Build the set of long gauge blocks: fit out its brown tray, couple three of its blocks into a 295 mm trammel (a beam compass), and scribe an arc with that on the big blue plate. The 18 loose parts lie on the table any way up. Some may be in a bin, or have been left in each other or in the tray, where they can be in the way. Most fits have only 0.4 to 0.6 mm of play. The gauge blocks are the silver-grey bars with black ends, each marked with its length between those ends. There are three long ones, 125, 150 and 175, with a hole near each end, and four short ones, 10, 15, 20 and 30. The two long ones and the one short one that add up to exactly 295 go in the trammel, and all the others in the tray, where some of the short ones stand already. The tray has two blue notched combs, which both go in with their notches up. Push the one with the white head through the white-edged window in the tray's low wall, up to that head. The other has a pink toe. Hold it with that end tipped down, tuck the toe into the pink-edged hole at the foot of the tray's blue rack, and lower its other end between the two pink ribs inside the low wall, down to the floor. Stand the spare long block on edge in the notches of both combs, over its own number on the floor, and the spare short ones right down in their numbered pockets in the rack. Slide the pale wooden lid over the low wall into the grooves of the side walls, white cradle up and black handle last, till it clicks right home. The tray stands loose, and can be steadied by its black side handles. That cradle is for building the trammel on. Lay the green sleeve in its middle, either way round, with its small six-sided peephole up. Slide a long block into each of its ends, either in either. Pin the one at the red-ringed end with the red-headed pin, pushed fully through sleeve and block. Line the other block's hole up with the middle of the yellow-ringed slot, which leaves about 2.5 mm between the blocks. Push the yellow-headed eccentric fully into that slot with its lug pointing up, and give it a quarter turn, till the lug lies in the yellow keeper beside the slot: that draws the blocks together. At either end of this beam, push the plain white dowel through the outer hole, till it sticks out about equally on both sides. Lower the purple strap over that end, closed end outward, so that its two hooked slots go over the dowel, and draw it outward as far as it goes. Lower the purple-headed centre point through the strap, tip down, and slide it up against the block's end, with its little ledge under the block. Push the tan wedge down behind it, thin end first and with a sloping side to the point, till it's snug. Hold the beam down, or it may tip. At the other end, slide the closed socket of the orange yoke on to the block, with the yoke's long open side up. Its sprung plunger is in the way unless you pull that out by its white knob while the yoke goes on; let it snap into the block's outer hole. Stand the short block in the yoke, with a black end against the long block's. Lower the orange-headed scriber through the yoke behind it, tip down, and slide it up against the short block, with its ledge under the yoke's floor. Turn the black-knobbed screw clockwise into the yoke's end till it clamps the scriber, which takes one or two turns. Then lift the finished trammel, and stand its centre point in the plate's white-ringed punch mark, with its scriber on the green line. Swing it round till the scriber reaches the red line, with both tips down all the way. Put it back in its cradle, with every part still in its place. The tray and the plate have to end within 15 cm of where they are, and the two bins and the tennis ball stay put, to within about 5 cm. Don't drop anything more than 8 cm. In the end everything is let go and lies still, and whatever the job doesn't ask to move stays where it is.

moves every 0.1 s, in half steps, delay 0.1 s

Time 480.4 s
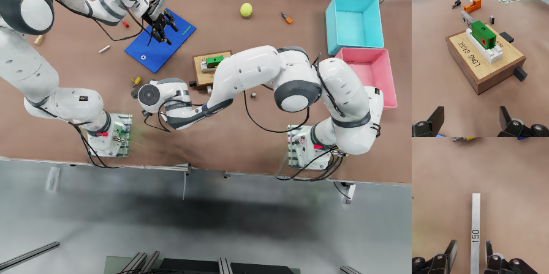C577 R447743337485596522582500557038e570640324 L468721421564573475464500407073e389599350

R508496500
R508496500
R508496500
R508498500
R508500500
R508502500
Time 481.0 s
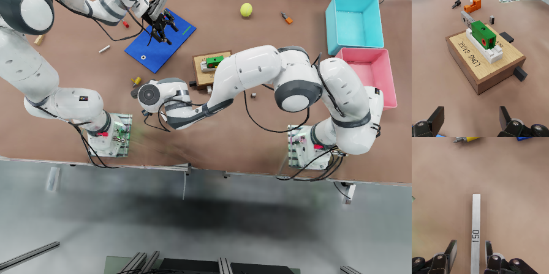C577 R447742337484596522582500557038e570640323 L468721421564573475464500407073e389599350

R506502500
R504502502
hold
hold
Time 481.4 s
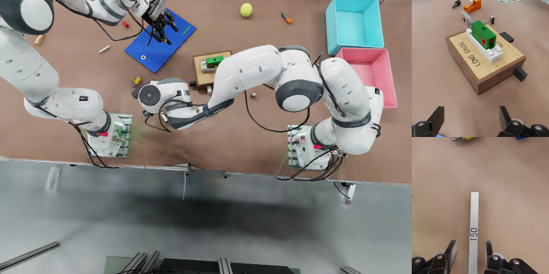C577 R448742337485596522582499558038e571639323 L468721421564573475464500407073e389599350

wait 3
R494522502
R492540506
R490546507
R484554507
R480554505
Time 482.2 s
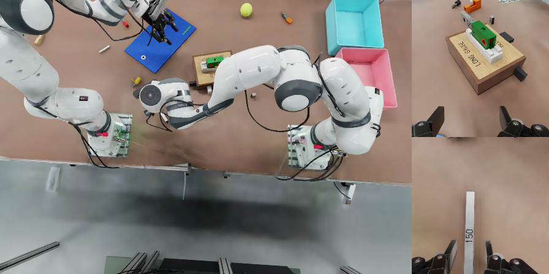C577 R449745338486597522582498557038e570640324 L468721421564573475464500407073e389599350

R476548505
R474542506
R472530504
R470526504
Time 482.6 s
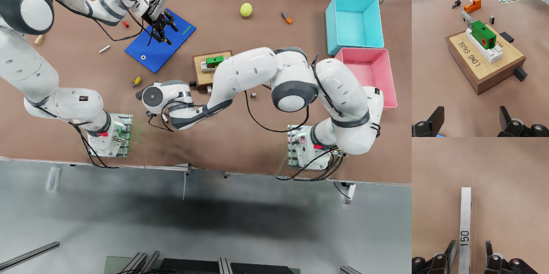C577 R450751339487597521582498557038e569643325 L468721421564573475464500407073e389599350

R468524504
R468526506
R468530506
R468528506
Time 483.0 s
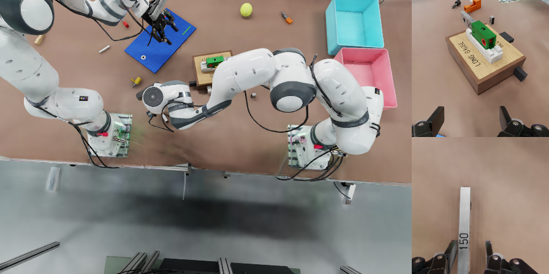C577 R450753340487597521582499557038e569644325 L468721421564573475464500407073e389599350

R470524504
R470518502
R472512500
R472510500
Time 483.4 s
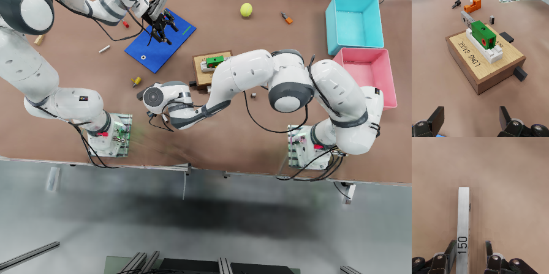C577 R450755340487597521582499557038e568646325 L468721421564573475464500407073e389599350

R472510500
R474510500
R478506503
R484500505
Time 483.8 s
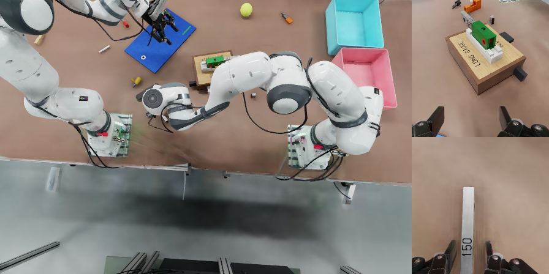C577 R448756339486597521582499557038e567648324 L468721421564573475464500407073e389599350

R490494507
R496492504
R502492502
R504496500
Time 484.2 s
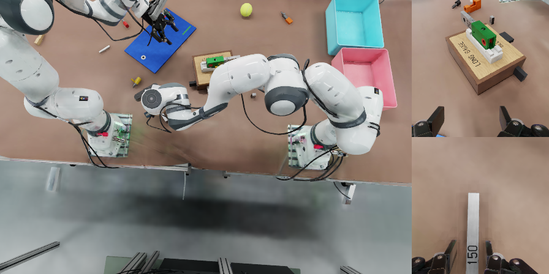C577 R445757340484596522582500557038e567650324 L468721421564573475464500407073e389599350

R506498498
R508498498
R508498498
R508498498
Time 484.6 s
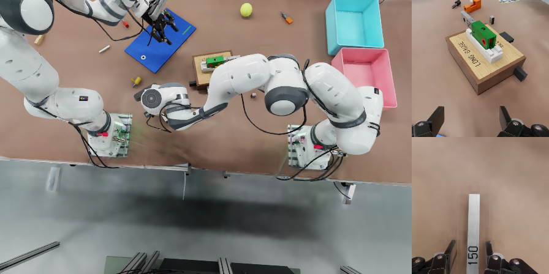C577 R445756340484596522582500558038e567650324 L468721421564573475464500407073e389599350

R508498498
R508498498
R508498498
R508498498
R506498498
R506496500
R504496500
R504498500
hold
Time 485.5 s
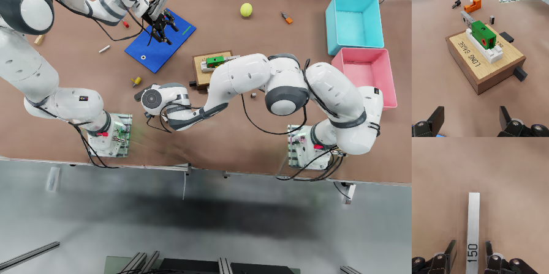C577 R446756340485596522582500558038e567649324 L468721421564573475464500407073e389599350

hold
hold
hold
hold
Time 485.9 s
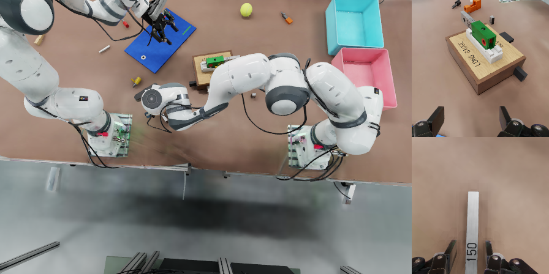C577 R446756340485596522582500558038e567649324 L468721421564573475464500407073e389599350

R500500500498502500462
R500500500498502500462
R500500498498502500463
R500500498498502500478
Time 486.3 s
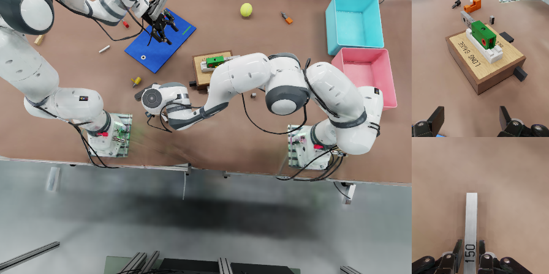C577 R446756340485596522582500558018e567649324 L468721421564573475464500407073e389599350

R498500496498502500486
R498500496498502500486
R498500496498502500486
hold
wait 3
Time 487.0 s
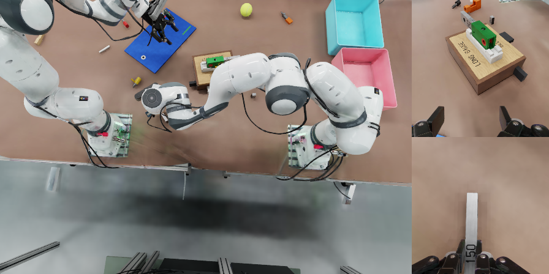C577 R446756340485596522582500557014e567649324 L468721421564573475464500407073e389599350

hold
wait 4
R498474502 L501500522500516502500
R498446502 L503500544502530504500
R505428512498508500490 L504502566502542504500
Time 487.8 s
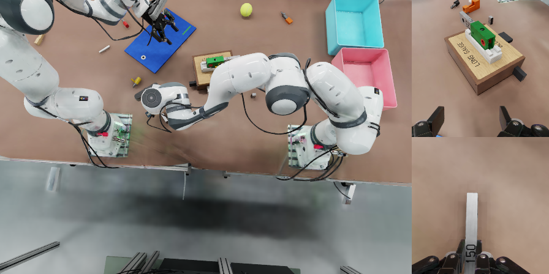C577 R446755340486597521582500557014e567648324 L468720421562573474461500408073e389600351

R513416521496518500490 L505506584500546504500
R526428537494532500490 L507512590498548500500
R535444546494542500490 L511516589496550498500
R541462552494548500490 L512516567498536498500
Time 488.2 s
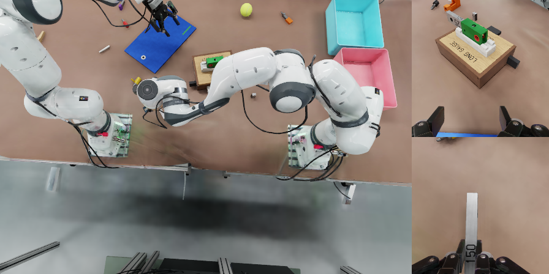C577 R448746342488597519588502547014e569644325 L468719431554574461441500419073e389607362

R545474551494550500490 L513516545500522498500
R547476551494552500490 L509512523502514498500
R551474553496552498490 L504504506504510500500
R551470555498554498490 L498498500504508502500
